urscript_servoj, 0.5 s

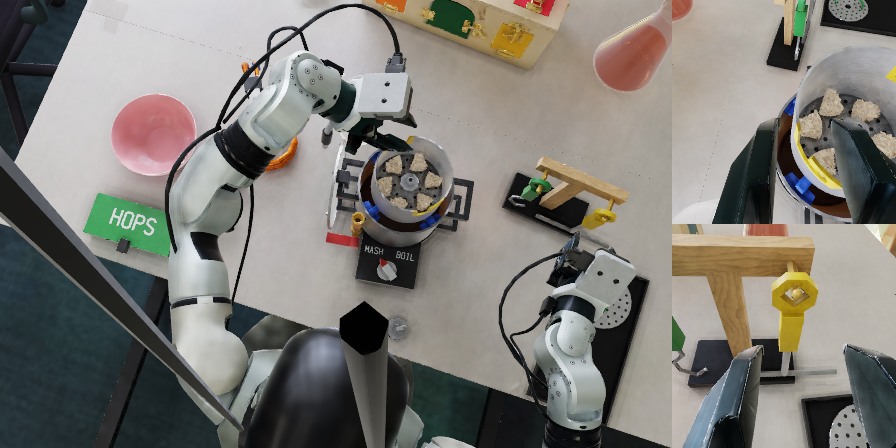R joints -12 -54 -9 -29 73 46 -37, 339 -251 138, 92 -11 -39, -11 -99 2, 42. L joints -86 46 -40 25 -31 45 -73, 364 39 210, 16 -79 -59, -98 -20 1, 28. Camera 87 24 936, 18 7 -98, 38 -92 0
servoj([-0.2160, -0.9428, -0.1604, -0.5144, 1.2746, 0.8001, -0.6538]) # right
rq_move(124) # right
servoj([-1.5084, 0.8058, -0.6927, 0.4427, -0.5494, 0.7840, -1.2677]) # left
rq_move(167) # left

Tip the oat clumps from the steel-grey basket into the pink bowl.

servoj([-0.2093, -0.9490, -0.1679, -0.5109, 1.2865, 0.8056, -0.6556]) # right
rq_move(123) # right
servoj([-1.5188, 0.8065, -0.6912, 0.4312, -0.5479, 0.7922, -1.2623]) # left
rq_move(164) # left
